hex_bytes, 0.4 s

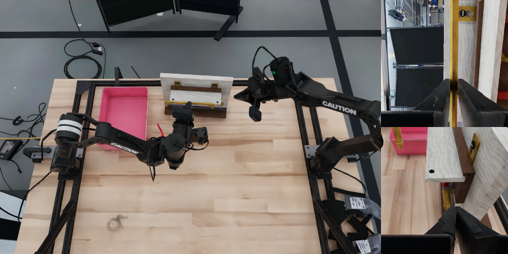R 160 864 508, -82 54 17, 15 -8 99, 0. L -12 825 454, 23 0 97, 1 100 0, 7. Camera 1041, -1 91 41, 100 1 0

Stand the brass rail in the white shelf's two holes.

800800800800800800FFF8B381C8C78BB834877FFF
